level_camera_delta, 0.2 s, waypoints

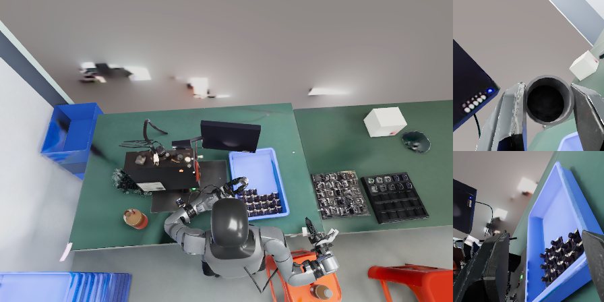R 344 1047 211, -30 6 95, 38 92 6, 51. L 67 972 362, 85 -37 38, 53 68 -51, 31. Camera 1204, -1 88 47, 100 1 0

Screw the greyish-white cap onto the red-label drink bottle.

R431475540526465518501 L465457484531501488469
